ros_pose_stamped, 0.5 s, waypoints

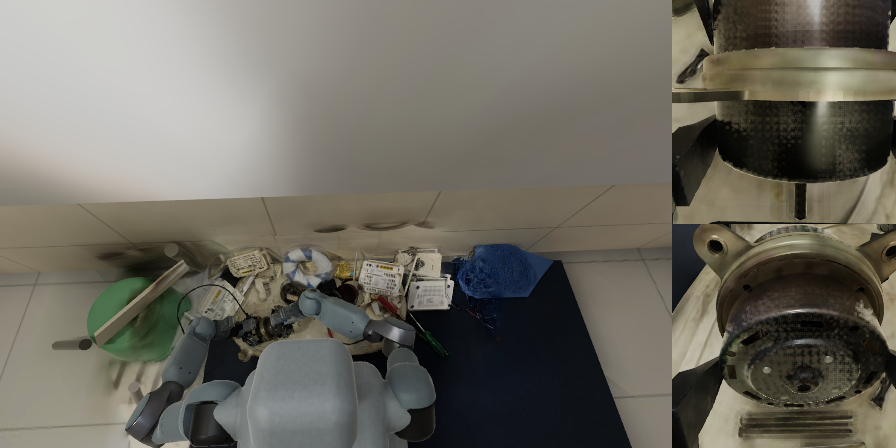R 297 206 58, -13 60 -79, 95 31 8, 94. L 284 245 42, 8 -67 -74, -97 -23 10, 92. Camera 32 -42 1548, 45 -3 -89, -4 -100 1
right_pose: {position: {x: 0.2971, y: 0.2056, z: 0.0585}, orientation: {x: -0.545, y: -0.773, z: -0.218, w: 0.240}}
right_gripper: {position: 0.0937}
left_pose: {position: {x: 0.2840, y: 0.2452, z: 0.0417}, orientation: {x: 0.742, y: -0.565, z: 0.251, w: 0.260}}
left_gripper: {position: 0.0918}

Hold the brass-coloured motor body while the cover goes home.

right_pose: {position: {x: 0.2973, y: 0.1952, z: 0.0731}, orientation: {x: -0.546, y: -0.772, z: -0.218, w: 0.241}}
right_gripper: {position: 0.1014}
left_pose: {position: {x: 0.2844, y: 0.2495, z: 0.0472}, orientation: {x: 0.743, y: -0.563, z: 0.253, w: 0.258}}
left_gripper: {position: 0.1014}
